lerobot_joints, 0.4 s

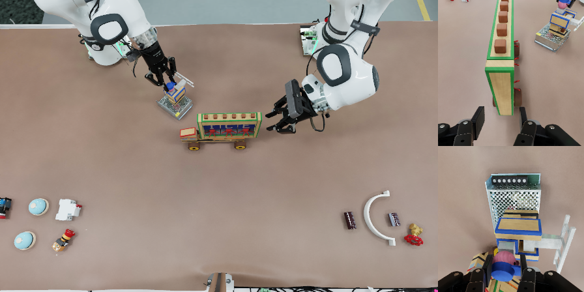R joints 21 -14 19 -163 -71 183 -119, 276 -180 154, 40 32 -86, -77 63 -12, 38. L joints -4 3 -22 -138 -70 141 120, 449 199 182, 2 -70 -72, -100 -3 -1, 48. Camera 861 37 1038, -35 -2 -94, -1 100 -2
{"right_j1.pos": 21.5, "right_j2.pos": -14.0, "right_j3.pos": 18.9, "right_j4.pos": -163.3, "right_j5.pos": -70.9, "right_j6.pos": 183.4, "right_j7.pos": -118.7, "right_grip.pos": 43, "left_j1.pos": -4.3, "left_j2.pos": 2.8, "left_j3.pos": -22.2, "left_j4.pos": -138.3, "left_j5.pos": -70.3, "left_j6.pos": 140.7, "left_j7.pos": 120.4, "left_grip.pos": 54}

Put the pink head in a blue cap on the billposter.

{"right_j1.pos": 18.7, "right_j2.pos": -13.7, "right_j3.pos": 20.9, "right_j4.pos": -163.0, "right_j5.pos": -73.0, "right_j6.pos": 184.5, "right_j7.pos": -117.1, "right_grip.pos": 60, "left_j1.pos": -4.3, "left_j2.pos": 2.8, "left_j3.pos": -22.2, "left_j4.pos": -138.3, "left_j5.pos": -70.3, "left_j6.pos": 140.7, "left_j7.pos": 120.4, "left_grip.pos": 54}
